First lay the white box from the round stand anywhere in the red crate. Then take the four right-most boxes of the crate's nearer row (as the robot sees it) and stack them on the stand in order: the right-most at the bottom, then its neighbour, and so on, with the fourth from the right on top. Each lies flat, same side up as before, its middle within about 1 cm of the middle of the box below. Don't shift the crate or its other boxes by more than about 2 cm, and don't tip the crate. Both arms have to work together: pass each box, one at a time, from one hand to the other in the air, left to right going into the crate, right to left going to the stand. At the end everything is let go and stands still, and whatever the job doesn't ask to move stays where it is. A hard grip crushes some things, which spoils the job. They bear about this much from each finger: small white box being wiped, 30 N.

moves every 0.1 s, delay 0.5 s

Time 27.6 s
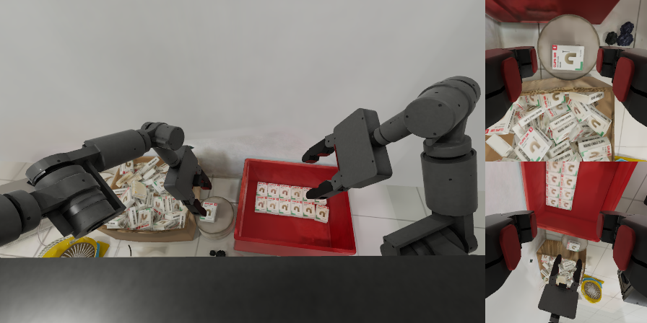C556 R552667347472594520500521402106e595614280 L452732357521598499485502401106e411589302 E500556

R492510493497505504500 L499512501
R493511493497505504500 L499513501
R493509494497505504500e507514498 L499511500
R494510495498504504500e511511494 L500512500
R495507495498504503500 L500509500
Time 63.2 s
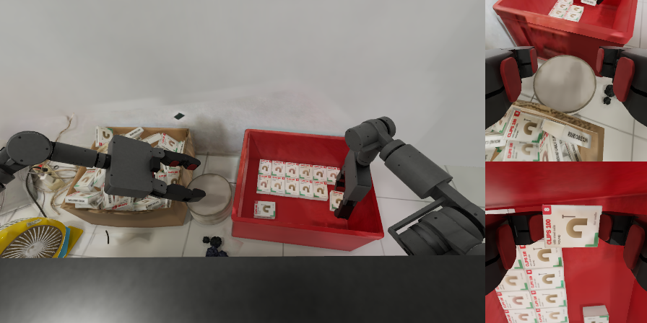C555 R601725356506600498479500402058e606608291 L457676355571567519519507402106e348601272 E500556

R491498500500503501490e497500500
R483495501501507502490e495500501
R473491503501510504490e494500501
R465488504501512505490e491499502
R459485503501514506490e489499502
R454482503500516507490e488500501
R450479502500517508490e487499502
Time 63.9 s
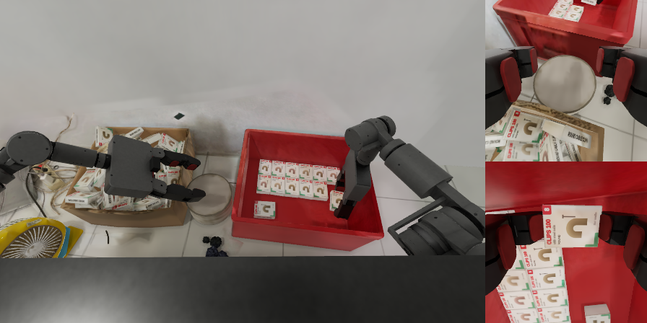C555 R599724356506600498475500403058e606608291 L457676355571567519519507402106e348601272 E500556

R446476501499519509490e486500501
R445474499498520509490e485499501
R445471498497521509490e485498501
R445469497497521510490e485499501
R446468496496521510490e484499500
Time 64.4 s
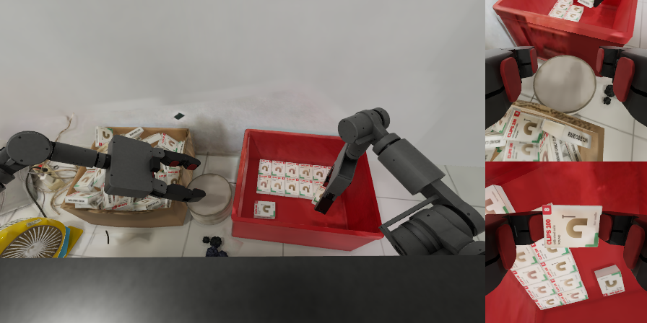C555 R580716358496600500451498413058e601607291 L457676355571567519519507402106e348601272 E500556

R449467494494520509490e483497501
R451467492494519509490e483497501
R454467492494519509490e485498499
R458468491493518508490e486497500
R463470490493516507490e486496500
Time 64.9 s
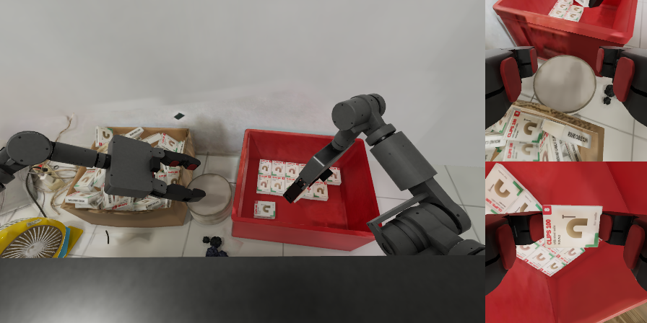C555 R551702358478598501423484438058e593607292 L457676355571567519519507402106e348601272 E500556

R467472491493514507490e487497500
R471475491493513506490e489497500
R477479492494511505490e491498499
R482483493495508504490e492499499
R487488495496506502490e494499499
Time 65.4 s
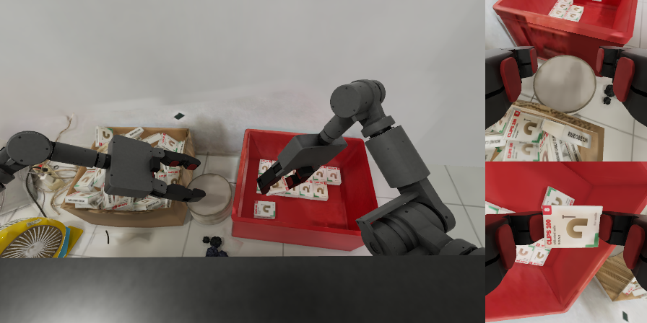C555 R528685353464593500411465471058e586605292 L457676355571567519519507402106e348601272 E500556

R492493497498504501490e497500499
R497498499e499502499
hold
hold
hold
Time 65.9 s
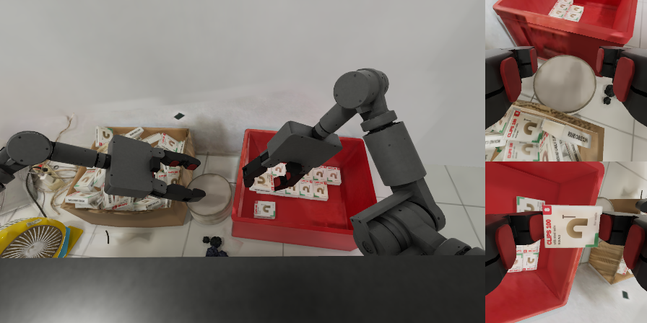C555 R515674349455589498411455493058e581604291 L457676355571567519519507402106e348601272 E500556

hold
L506501499499501500500e504502504
L521504496497502501500e515506513
L540506491495504502500e529510524
L557505486493507504500e544510534
L567501484494508506500e557506542
L570495485496509509500e565498544
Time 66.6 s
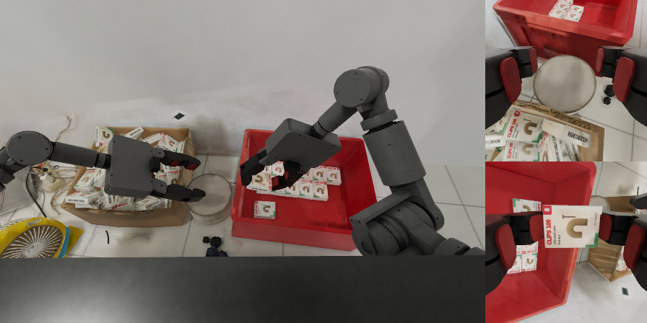C555 R514672349454589499411454496058e580604291 L458676355571568519519507402106e349601273 E500556

L566490489499509513500e572488545
L559483495503508515500e574478541
L549478500506506515500e569473533
L538476505508504513500e560471524
L526478506508503511500e546475515
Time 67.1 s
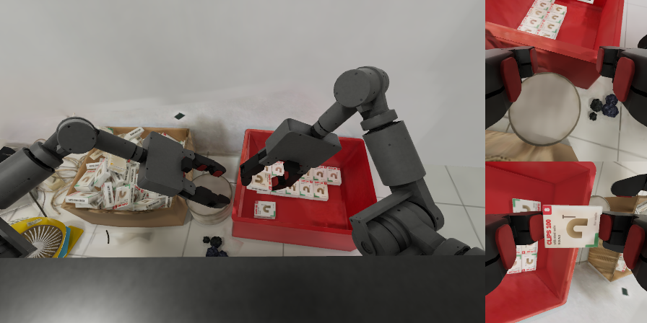C555 R514672349454589499411454496058e580604291 L483678348568574504509497400106e368603288 E500556

L514486505506502507500e528484508
L505494503503501502500e511494503
hold
hold
hold
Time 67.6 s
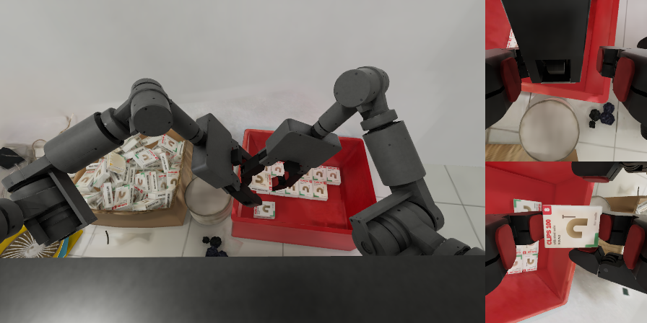C555 R514673349454589499411454496058e580604291 L509669346548588503498504400106e401593305 E500556

hold
L500500500500500500460
L500500500500500500460
L500501500499500500460
L501501500500500500460
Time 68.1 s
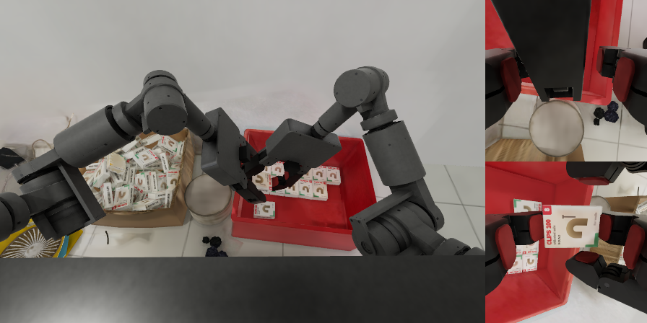C555 R514673349454589499411454496058e580604291 L511666347544589506497508400106e407590307 E500556

L500500500500500500460
L500500500500499500467
L501500500500500500468
L500500500500500500468
hold
hold
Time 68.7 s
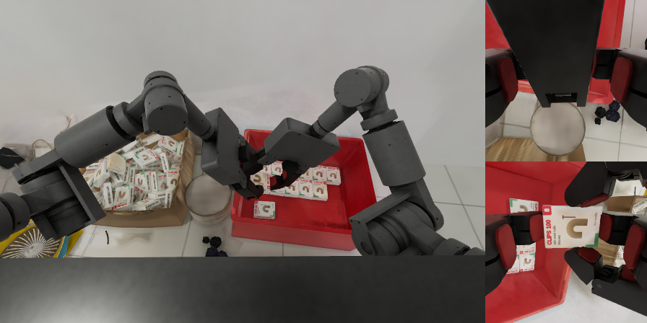C555 R512671349453588499412453496058e580604291 L511667348544590507497509400043e407590306 E500556

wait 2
R499500500500500500540
R498500500500500500540
R498499500500500500540
R497498500500500500516e514499505
R497499500500500500530e518499506
R498500499500500500507
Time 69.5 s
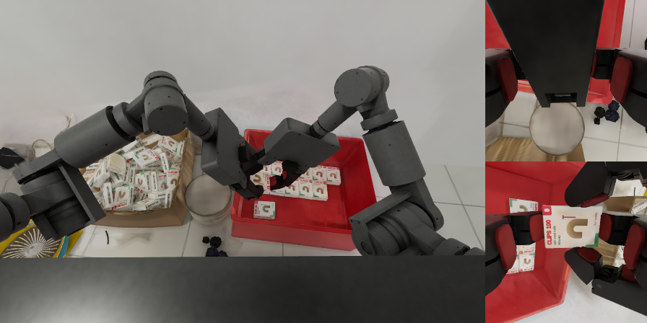C555 R512671349453588499412453495058e580604291 L511667348544590507498508400043e407590306 E500556

R501494499
R504489500
R506487500e517494509
R506487500e521494510
R507488500
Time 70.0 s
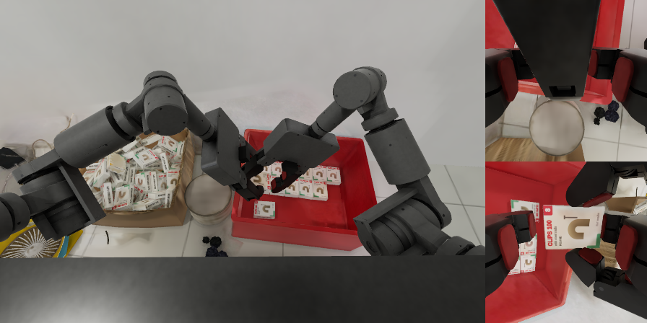C555 R512672348454589498411454496106e584603293 L511666348544590507498508400041e407590306 E500556

R506487500
R506487500
R504490500e513494507
R501495500e512496505
hold
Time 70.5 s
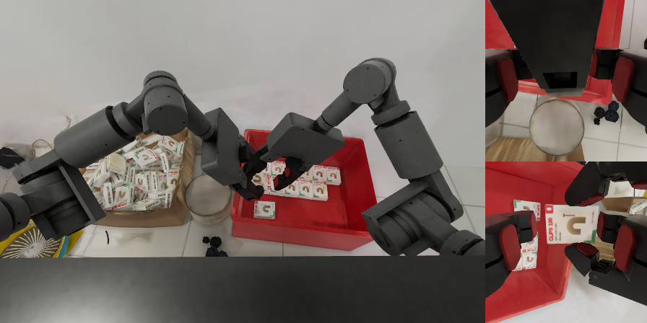C555 R515666348454589499411454496106e589601296 L511666348544590507498508400041e407590306 E500556

hold
hold
hold
L498504499498500498490e495505498
L491511496494498492490e476520490
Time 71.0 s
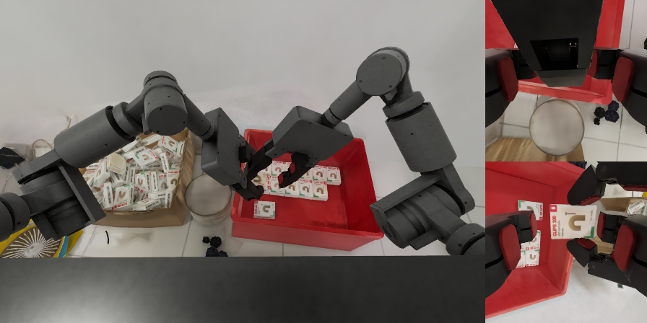C555 R518662348455589498411455496106e593599298 L511666348544590507498508400041e406590306 E500556

L479517496492496484490e452537477
L461520503493492480490e433545462
L440518515497489480490e424542448
L424513523502487484490e425531441
L418508525506487489490e433518441
L427503521508490494490e448507450
L452501512506494497490e468502468
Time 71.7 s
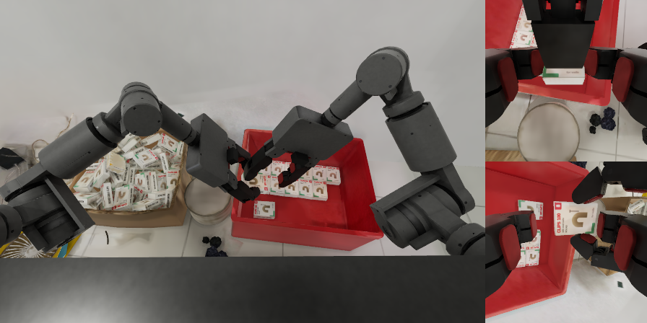C555 R518662348455589498411455496106e593599298 L505670347558582502502501400041e393599299 E500556

L482500503503498499490e487500486
L497501499
hold
hold
hold
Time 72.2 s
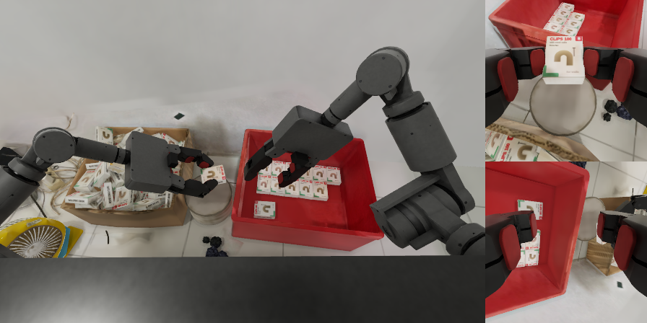C555 R517662349455589498411455496106e593599298 L468675358572567520522505403041e362611275 E500556

hold
L500508501e502502500
L500527502499500499490e507507498
L500549501e513511495
L499560498498499499490e516514493
L498559494e515513493
L499540495e510508495
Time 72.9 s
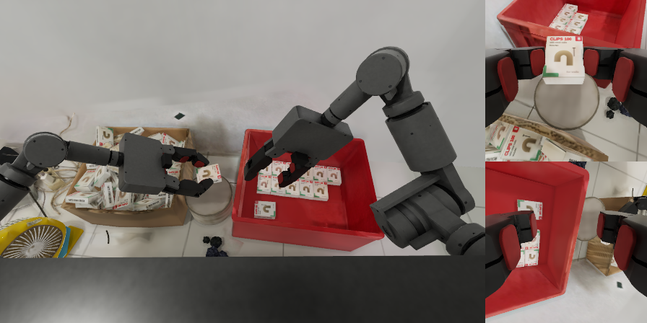C555 R518662349455589498411455496106e593599298 L467675359572566522523507403041e360611271 E500556

L500516497e504504498
L501503499
hold
hold
hold
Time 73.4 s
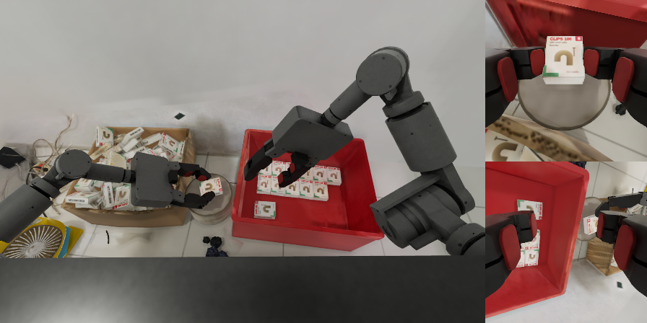C555 R518662348455589498411455496106e593599298 L465700357573566520523505403040e365616269 E500556

hold
L499503500
L499504500
L500504500
L500504500
L500504501
L500504501500499499490
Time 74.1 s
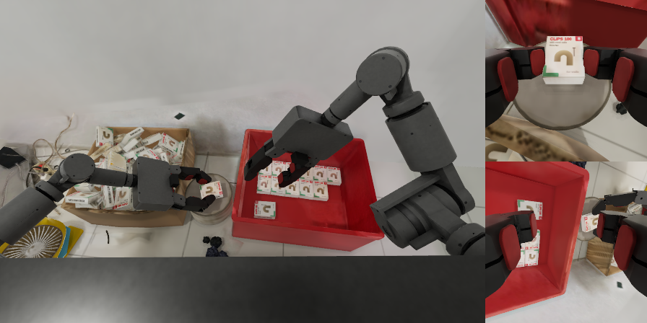C555 R518662349455589498411455496106e593599298 L466702357573565521523505403040e366617269 E500556

L500504500
L499504501
L500503500
hold
hold
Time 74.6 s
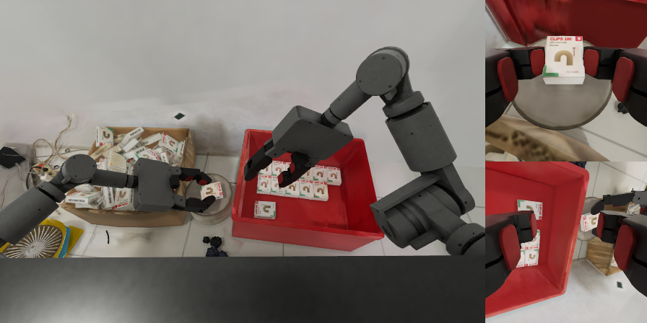C555 R518662349455589498411455496106e593599298 L465704357573565521523505403040e367617269 E500556

hold
hold
L498499500499500500540
L496497499499500500540
L496496498500500500540
